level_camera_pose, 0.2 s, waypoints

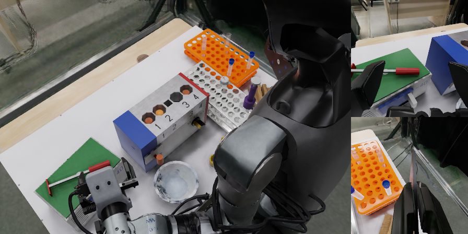R 284 590 637, -15 52 84, 97 -7 22, 4. L -152 592 258, -35 26 90, 93 -1 36, 82. Camera 773, 0 84 55, 100 0 0
R571648409485552584597493522004 L462648314465526590593499536082

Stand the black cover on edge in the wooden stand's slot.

R571651407496557582599493510000
